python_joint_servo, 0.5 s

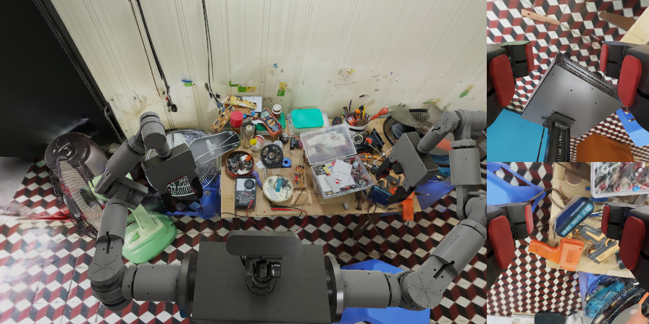R joints 6 42 25 -53 75 116 -99, 461 -566 178, 0 1 -100, 98 20 1, 106. L joints -158 -76 135 -91 -77 126 -101, 377 304 173, -16 -10 -98, 51 -86 0, 106. Camera -133 34 1333, 52 2 -85, 3 -100 -1
right.servo_j([0.105, 0.730, 0.437, -0.931, 1.311, 2.023, -1.731])
right.gripper.move(0.106)
left.servo_j([-2.758, -1.323, 2.361, -1.587, -1.349, 2.197, -1.755])
left.gripper.move(0.106)

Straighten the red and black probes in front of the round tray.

right.servo_j([0.097, 0.733, 0.436, -0.922, 1.307, 2.013, -1.746])
